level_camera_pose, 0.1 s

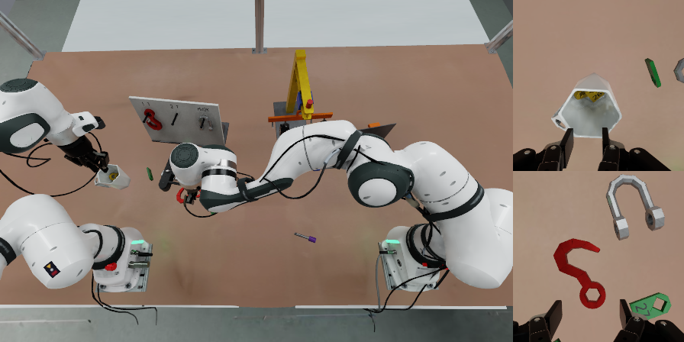R -244 879 256, -16 99 4, 21 -1 98, 67. L -572 782 307, -1 98 -22, 100 0 -5, 35. Camera 935, -1 93 36, 100 1 0
R439720314484599504521499598067 L357696327499598478600500495035

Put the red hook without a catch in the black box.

R438725314483599503522500597068 L357695327499598478600500495036
